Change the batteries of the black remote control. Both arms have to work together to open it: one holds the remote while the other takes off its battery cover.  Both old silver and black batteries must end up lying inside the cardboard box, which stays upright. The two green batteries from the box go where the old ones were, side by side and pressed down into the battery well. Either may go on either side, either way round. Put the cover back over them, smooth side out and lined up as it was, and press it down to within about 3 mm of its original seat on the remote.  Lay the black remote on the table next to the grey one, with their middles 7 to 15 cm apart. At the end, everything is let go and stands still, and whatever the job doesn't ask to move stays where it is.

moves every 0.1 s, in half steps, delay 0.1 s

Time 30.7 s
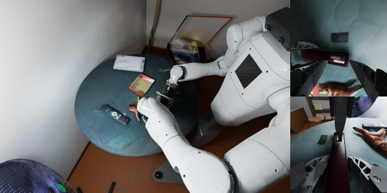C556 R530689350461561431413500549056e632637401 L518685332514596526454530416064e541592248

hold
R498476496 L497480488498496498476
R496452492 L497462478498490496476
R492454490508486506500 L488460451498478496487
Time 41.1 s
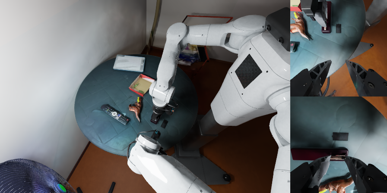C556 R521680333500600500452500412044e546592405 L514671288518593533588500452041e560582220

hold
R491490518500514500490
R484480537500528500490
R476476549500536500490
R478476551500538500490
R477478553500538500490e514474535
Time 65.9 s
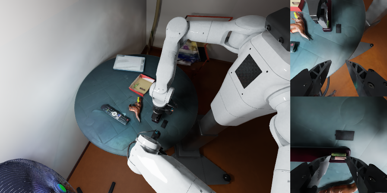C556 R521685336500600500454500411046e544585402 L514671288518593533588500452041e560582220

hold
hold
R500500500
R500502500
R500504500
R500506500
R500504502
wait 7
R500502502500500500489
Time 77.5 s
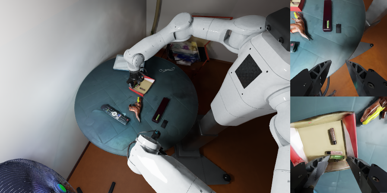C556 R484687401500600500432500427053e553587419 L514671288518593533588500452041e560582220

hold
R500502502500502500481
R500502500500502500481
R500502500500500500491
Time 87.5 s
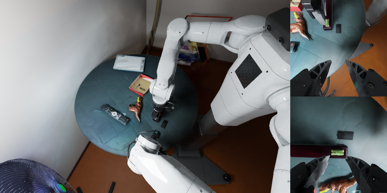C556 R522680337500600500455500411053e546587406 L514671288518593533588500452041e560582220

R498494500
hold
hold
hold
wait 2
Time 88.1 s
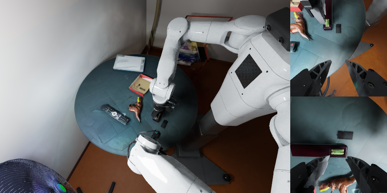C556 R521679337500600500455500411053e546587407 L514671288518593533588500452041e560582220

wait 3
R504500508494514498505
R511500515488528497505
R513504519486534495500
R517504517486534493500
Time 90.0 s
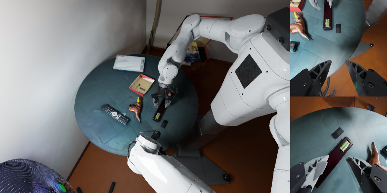C556 R529678349494592461402487485057e576595436 L514671288518593533588500452041e560583220

R517504519486534495500 L511504517
R517506519486532493500 L520510533
R515508519486532495500 L535518558
R513510517488534495500 L544526572
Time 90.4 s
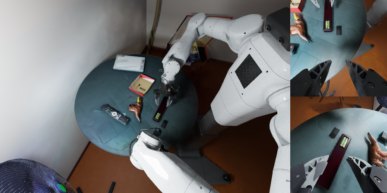C556 R531678353486587453401490510057e585595440 L517673294517593533588500453041e559584222

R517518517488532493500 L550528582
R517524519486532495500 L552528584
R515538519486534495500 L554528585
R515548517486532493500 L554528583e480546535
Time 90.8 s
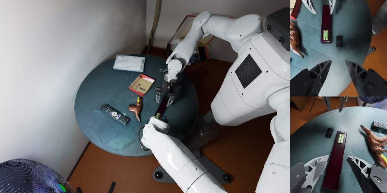C556 R533682355477582448406496535057e592594443 L526679311517593533588500453041e554589227

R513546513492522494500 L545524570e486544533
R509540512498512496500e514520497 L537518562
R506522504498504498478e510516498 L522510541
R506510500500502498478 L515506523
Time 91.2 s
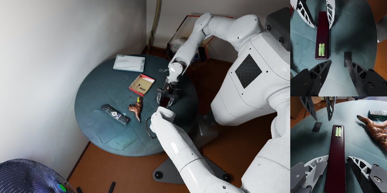C556 R534689357473581447411500545048e595596443 L534683323518593533588500452041e551594232

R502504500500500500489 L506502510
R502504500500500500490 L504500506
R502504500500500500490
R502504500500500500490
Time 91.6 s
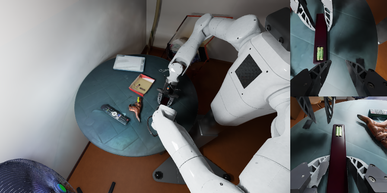C556 R534689357473581447411500545047e596597443 L534683324518593533588500452041e551595233

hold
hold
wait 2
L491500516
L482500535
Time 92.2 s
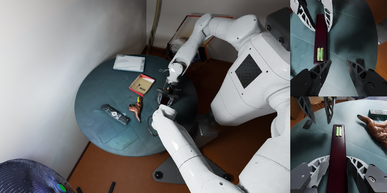C556 R534689357473580447411500545047e596597443 L534683325518593533588500452041e550596236

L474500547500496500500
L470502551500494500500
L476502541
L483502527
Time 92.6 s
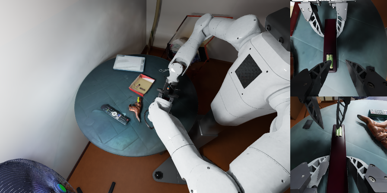C556 R534689357473580447411500545047e596597443 L529683335517593534588500453041e546598242

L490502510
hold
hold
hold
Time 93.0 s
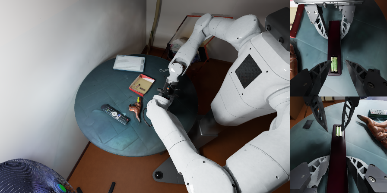C556 R534689357473580447411500545047e596597443 L528683337517593534589500454041e546598243

hold
L513500481
L526500467
L543500442
L555502427
L562502421498502500500
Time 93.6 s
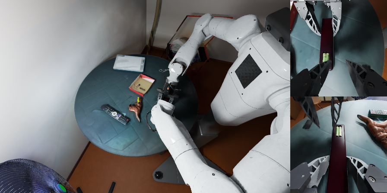C556 R534689357473580447411500545047e596597443 L535683326517593534589500454041e551596235

L566502421500504500500
L559500431
L551502439500502498500
L534500460e541498468
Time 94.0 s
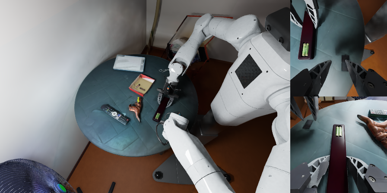C556 R534689357473580447411500545047e596597443 L547683312518593533588500452041e561593223

L521500475e529502481
L510498492
L504500498
hold
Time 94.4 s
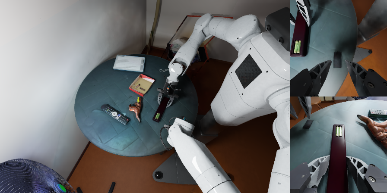C556 R534689357473580447411500545047e596597443 L549683309518593533588500452041e565593219

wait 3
L498510500
L496520502
L496522504500502500500
L500518504
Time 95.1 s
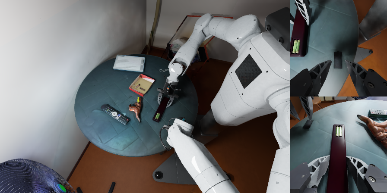C556 R534689357473580447411500545047e596597443 L549686309518593533587500452041e565594220

L500514502
L500514500
L500512502
L500508502
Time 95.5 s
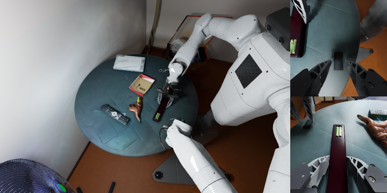C556 R534689357473580447411500545047e596597443 L549688310518593533587500451041e564595221

L500508500
L500512500
L500510500
L502504500
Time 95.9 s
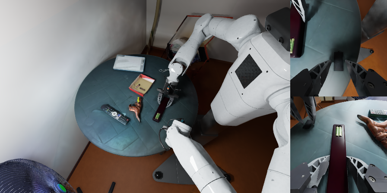C556 R534689357473580447411500545047e596597443 L549689310518592533587500451041e564595221

L502504500
L500504500
L500504500
L502504498
L502504498
L500504498
L500504498
L502504498498500500480
L502504498498500500480
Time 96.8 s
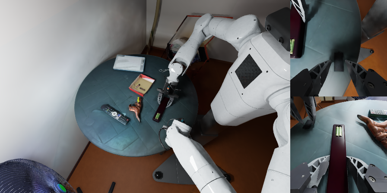C556 R534689357473580447411500545047e596597443 L549689310519592533587500451032e564596221

L500502498498500500489
L500502498500500500493
L500502498500500500493
L500502498500500500493
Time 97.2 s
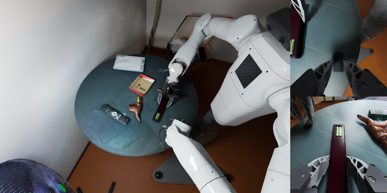C556 R534689357473580447411500545047e596597443 L549689310519593533587500451027e564595221

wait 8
L500484498
L500466498
L494456508
L485454517
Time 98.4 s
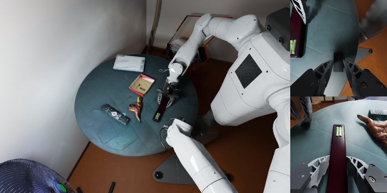C556 R534689357473580447411500545047e596597443 L549685310519593532587499451027e562594222

L464470540500498502490
L443486561500496502490
L430494575502496500504
L424496578502494500500
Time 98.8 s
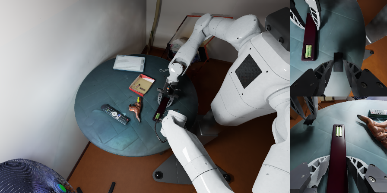C556 R534689357473580447411500545047e596597443 L540682320518593533588499453027e556596229

L424496578500494502490e453528572
L427496574e460526574
L451500556502496500504
L466506536
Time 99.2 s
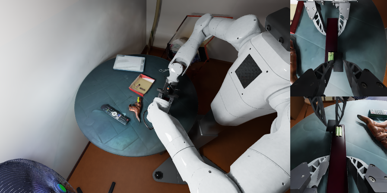C556 R534689357473580447411500545047e596597443 L526682334516593533590500456027e547600242

L485504517500498500490
L496498508
L500496504502500500504
L500496504
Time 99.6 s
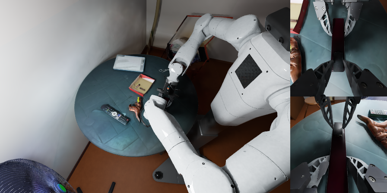C556 R534689357473580447411500545047e596597443 L524683336516593533590500457027e546601245

L498496504502500500490
hold
L500498500500500500504
hold
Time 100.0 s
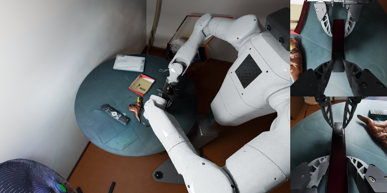C556 R534689357473580447411500545047e596597443 L524683336516593534590500457027e546601245

L500500500500500500490
L498504500
L498508502500500500504
L498508502
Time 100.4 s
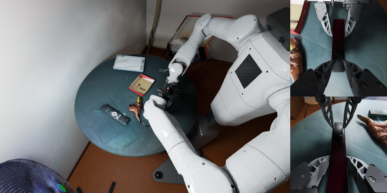C556 R534689357473580447411500545047e596597443 L524683336516593534590500457027e546601245

L502508502500502500490
L502508500
L502510500500500500504
L500510500
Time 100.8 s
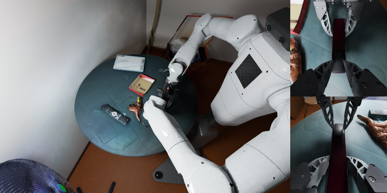C556 R534689357473580447411500545047e596597443 L524684337516593534590500457027e546602245

L500508498500500500490
L500506498
L500504500498500500504
hold
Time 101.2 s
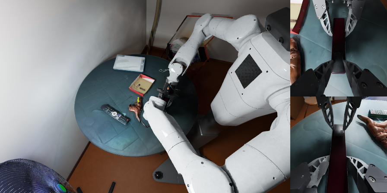C556 R534689357473580447411500545047e596597443 L524684337517592534590500457027e546602246

L500504500500500500490
hold
L500504498500500500504
hold
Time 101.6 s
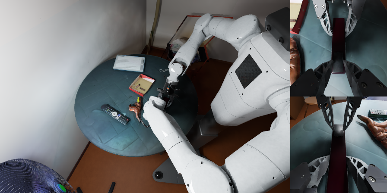C556 R534689357473580447411500545047e596597443 L524685337517592534590500457027e546602246

L500504500500500500514
L500504500498500500507
hold
hold
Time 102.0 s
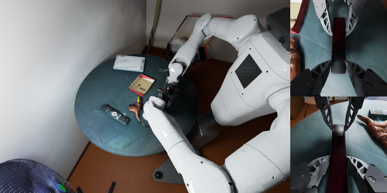C556 R534689357473580447411500545047e596597443 L524685337517593534590500457035e546602246

hold
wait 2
L500490498
L500478498
L500482500502500502478
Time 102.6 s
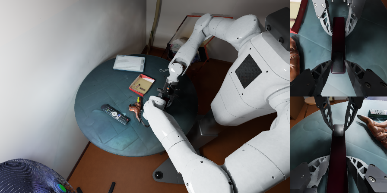C556 R534689357473580447411500545047e596597443 L524684336517593533590499456035e546602246

L498490502502500502478
L498496502502500500488
L498496502
L498496502
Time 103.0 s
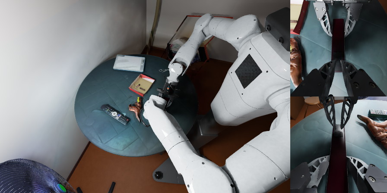C556 R534689357473580447411500545047e596597443 L524683336516593533590500456013e546601245

L498496502
hold
L500504502
L500508500
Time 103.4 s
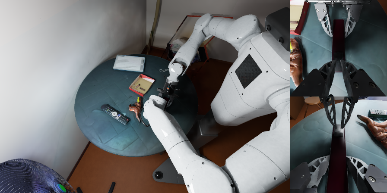C556 R534689357473580447411500545047e596597443 L524683336517593534590500456013e546601245

L500512500
L500512502
L500512502
L502510502
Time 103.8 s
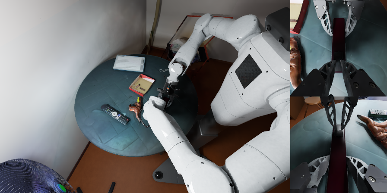C556 R534689357473580447411500545047e596597443 L524684336517592534590500457013e546602245

L502506500
hold
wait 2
L500504500
L500506500
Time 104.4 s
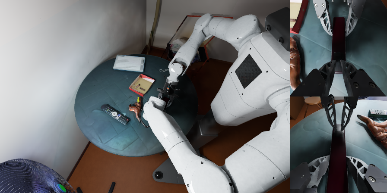C556 R534689357473580447411500545047e596597443 L524685336517592534590500457013e546602246

L500504500
hold
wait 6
L500484492498500500540
L495464482498500500540
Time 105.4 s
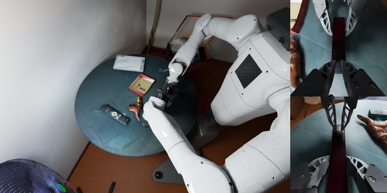C556 R534689357473580447411500545047e596597443 L524684336517593534590500456026e547601244

L486454449500500500540
L476452419502498502525
L473452403500498502512
L475450405
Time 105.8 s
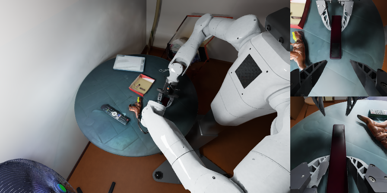C556 R534689357473580447411500545047e596596443 L521676321517593533590499456069e551595235

R502478502500504498490 L473450405e541476442
R502454502500508498490 L473450405e543478446
R488420501500514502490 L478456415
R476398499500518504490 L478460425
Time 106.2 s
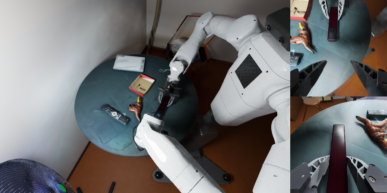C556 R535682358472582450414502551047e597594444 L517667302517593533590499456069e558590224

R458408500500522504490 L484472451
R446430503500528504490 L489482471
R438452503500532504490 L495490488
R438466497498532504490 L496494496
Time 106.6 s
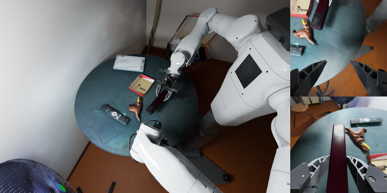C556 R525668359461582458427501568047e597592444 L515663295517593533590500456069e561587220

R432478497498534504490 L498496500
R424486502498536502490 L498496500
R422492502498534502490 L498496500
R420492502500534502490e464558464 L498496500e496486500
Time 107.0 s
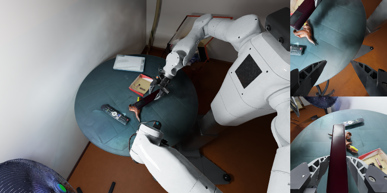C556 R511666360451581469447500585047e591600440 L515663295516593533590500456069e561587220

R420490502500536502490e460556458 Le496484500
R422492500496536502490 L498500496
R420492500498536502490
R416488502498536502490
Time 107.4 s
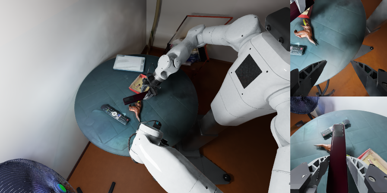C556 R496666362444582485472499596047e582610431 L515663295516593534590500456069e561586220

R418488498496534502490
R418490504498536502490
R418488502500536502490
R418488502498536502490
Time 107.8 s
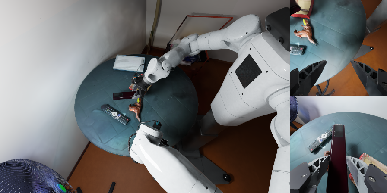C556 R480666364442582500498499600047e572616419 L515663295516593534590500456069e561585220

R418488502498536504490
R420490504500536502490
R428498501498536502490 Le496488500
R432502501498538502490 Le496486500
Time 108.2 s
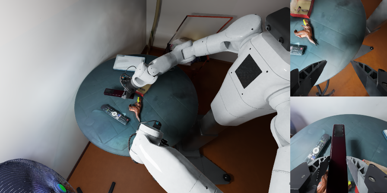C556 R465666365443581515525500597047e561618405 L515663295516593534590500457069e561585220

R442522503500536502490
R444532501500534502490
R460558502500528500490
R470572499500522500490
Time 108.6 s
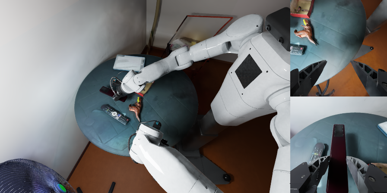C556 R454674366448581528548500588047e554617391 L515663295516593534590500457069e561584220

R486558501500514500490
R494534500500508500490
R494510498
R496498498
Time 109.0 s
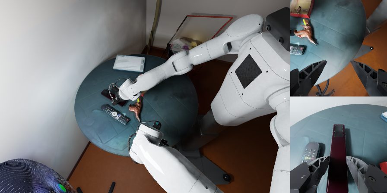C556 R454685366452581532554500584047e552616383 L515663294516593534590500457069e560583220

R494492498
R494492500
R494492500
R494492500
R494492498
R496496500
